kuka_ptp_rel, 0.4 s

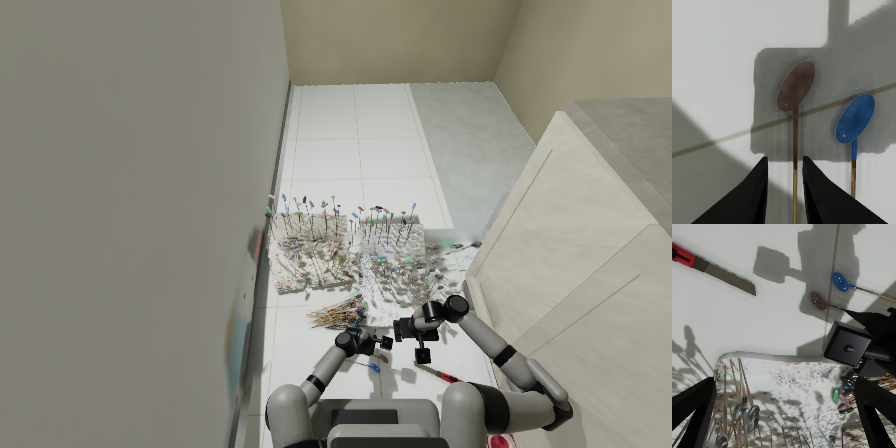R joints -22 61 -27 -125 -31 -54 -92, 351 -166 258, -1 1 -100, -2 100 1, 89. L joints -1 12 -37 -93 -57 16 -75, 386 -48 39, -10 -36 -93, -96 29 -1, 22. Camera -42 72 1329, 64 1 -77, -1 -100 -2

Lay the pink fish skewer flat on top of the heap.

L: PTP_REL {A1 0.56, A2 -0.67, A3 -0.33, A4 1.43, A5 -0.51, A6 -0.34, A7 1.23}
L: GRIP(22.4)
